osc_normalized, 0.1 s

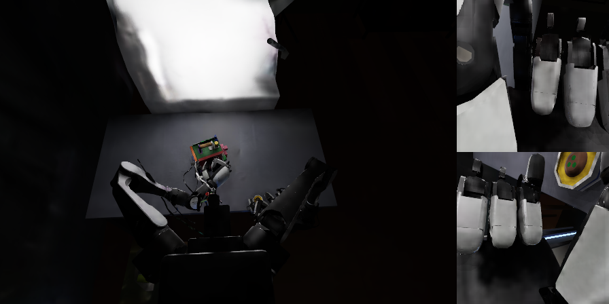R 211 -201 44, 70 24 -67, 33 -94 1, 61, tips 37 119 72, 41 31 80, 24 76 9, 40 74 -4, 55 72 -17. L 374 16 113, 69 21 -70, 35 -93 7, 20, tips 32 -94 72, 32 -47 74, 19 -71 12, 33 -72 -1, 47 -71 -13. Camera -169 -33 1194, 48 -3 -88, -4 -100 1

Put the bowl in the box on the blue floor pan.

[0.000, -0.002, -0.018, 0.000, 0.000, 0.000, -0.40, 0.000, 0.000, 0.000, 0.000, 0.000, 0.000, 0.000, 0.000, 0.000, 0.000, 0.000, 0.000, 0.000, 0.000, 0.000, 0.000, 0.000, 0.000, 0.000, 0.000, 0.000, 1.00, 0.000, 0.000, 0.000, 0.000, 0.000, 0.000, 0.000, 0.000, 0.000, 0.000, 0.000, 0.000, 0.000, 0.000, 0.000]
